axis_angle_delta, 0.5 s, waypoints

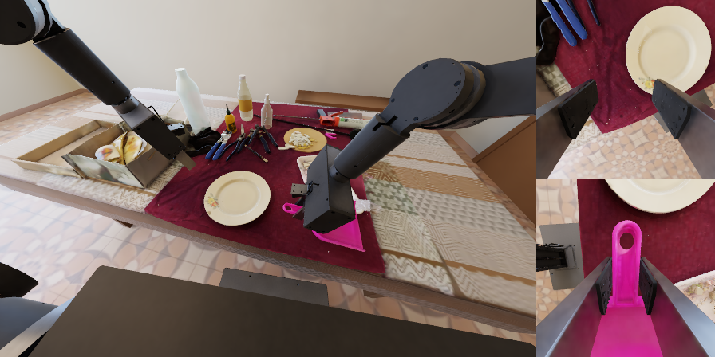R 352 -41 91, 5 28 -96, 100 -7 3, 24. L 429 289 160, 21 -15 -97, -58 -82 0, 57. Base. Head 8 49. Camera 148 13 438, 65 9 -75, 14 -99 0

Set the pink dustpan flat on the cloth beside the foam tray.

right position: -5.1 0.3 -6.1; rotation: -0.07 0.57 0.82 3.0; gripper: 0.0
left position: 0.0 0.0 0.0; gripper: 5.7
base: 0.0 0.0 0.0
